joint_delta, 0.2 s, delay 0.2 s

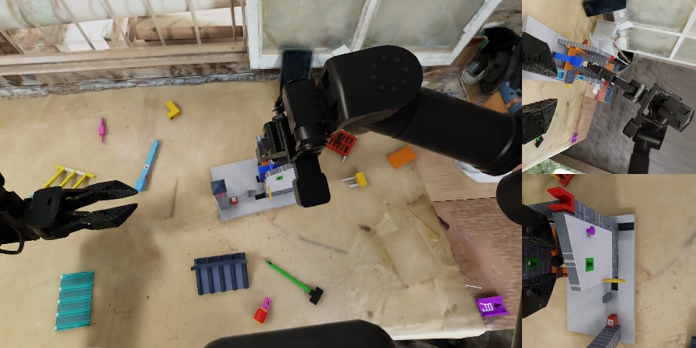R joints -91 -35 83 -101 17 -34 83, 459 -38 142, 25 9 -96, -18 98 4, 31. L joints 31 72 24 -108 70 8 -70, 359 246 190, 15 -98 -11, -95 -17 25, 29. Camera 164 16 718, 40 -3 -91, -7 -100 0

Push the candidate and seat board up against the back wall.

R472428452535436436470500 L442572412480773618711497
